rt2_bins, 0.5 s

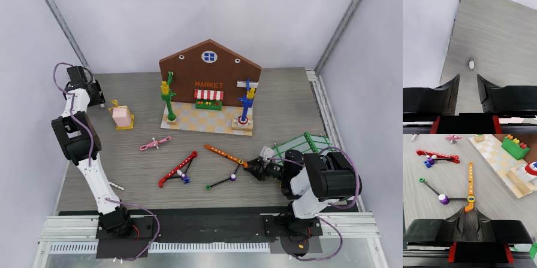R 231 -166 19, 48 83 -28, 87 -49 1, 24. L 535 493 67, 60 20 -78, 31 -95 0, 43. Camera -162 7 966, 50 1 -87, -1 -100 -2

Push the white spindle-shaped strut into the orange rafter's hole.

0 128 128 128 128 128 128 255 130 129 123 128 128 128 126
